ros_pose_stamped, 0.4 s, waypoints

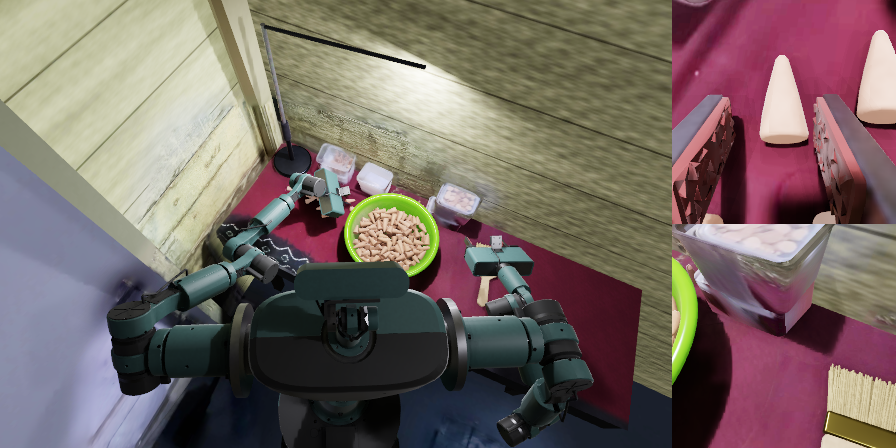R 332 -418 187, 82 1 -58, -1 -100 -2, 86. L 582 -36 18, 24 -56 -80, -97 -16 -18, 27. Camera -137 31 1237, 45 -2 -89, -3 -100 1
right_pose: {position: {x: 0.3320, y: -0.4181, z: 0.1865}, orientation: {x: -0.888, y: 0.009, z: -0.459, w: 0.008}}
right_gripper: {position: 0.0860}
left_pose: {position: {x: 0.5817, y: -0.0365, z: 0.0184}, orientation: {x: 0.704, y: -0.634, z: 0.290, w: 0.133}}
left_gripper: {position: 0.0272}

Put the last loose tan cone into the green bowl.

left_pose: {position: {x: 0.5814, y: -0.0324, z: 0.0449}, orientation: {x: 0.704, y: -0.634, z: 0.291, w: 0.134}}
left_gripper: {position: 0.0268}
